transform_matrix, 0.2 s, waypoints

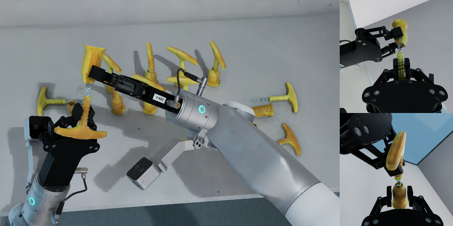R 530 100 355, 4 83 55, -61 -42 68, 27. L 485 121 318, 44 -43 79, -25 79 56, 10. Camera 149 1 870, 52 -1 -85, -1 -100 1
right matrix: -0.794 -0.606 0.043 0.530 0.363 -0.416 0.834 0.100 -0.488 0.678 0.550 0.355; gripper: 0.027
left matrix: 0.862 -0.251 0.439 0.485 0.446 0.788 -0.425 0.121 -0.239 0.562 0.791 0.318; gripper: 0.010

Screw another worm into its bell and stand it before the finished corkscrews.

right matrix: -0.794 -0.606 0.044 0.530 0.363 -0.416 0.834 0.100 -0.487 0.678 0.550 0.355; gripper: 0.000
left matrix: 0.864 -0.251 0.437 0.489 0.444 0.789 -0.425 0.120 -0.238 0.561 0.793 0.323; gripper: 0.000
